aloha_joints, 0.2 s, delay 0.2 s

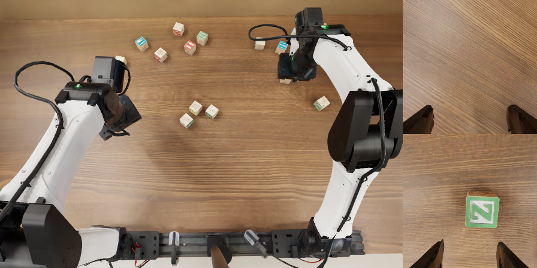R joints 2 129 105 -54 1 8, 484 -234 65, 20 0 -98, -11 -99 -3, 42. L joints -5 91 67 -56 -10 -38, 315 251 125, 19 14 -97, 56 -83 0, 55. Camera 65 30 786, 31 1 -95, -1 -100 -1
[-0.094, 1.580, 1.166, -0.980, -0.169, -0.665, 0.61, 0.031, 2.253, 1.834, -0.947, 0.011, 0.142, 0.46]

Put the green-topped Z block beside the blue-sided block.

[-0.094, 1.580, 1.166, -0.980, -0.169, -0.665, 0.62, 0.021, 2.253, 1.872, -0.952, 0.054, 0.172, 0.47]
